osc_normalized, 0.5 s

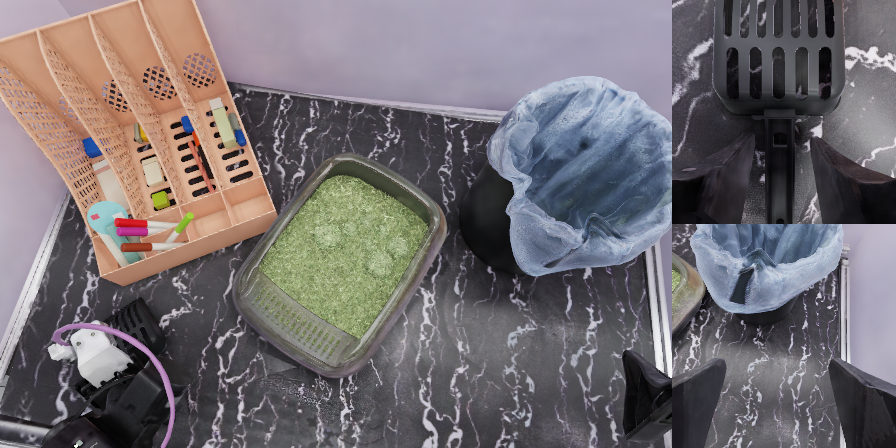R 289 -321 352, 92 3 -39, 10 -98 15, 88. L 181 308 35, 47 48 -75, 71 -71 -1, 45. Camera 229 2 775, 33 5 -94, 15 -99 0

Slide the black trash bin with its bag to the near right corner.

[0.000, 0.000, 0.000, 0.000, 0.000, 0.000, -1.00, 0.002, 0.003, 0.000, -0.005, 0.006, 0.002, -0.04]
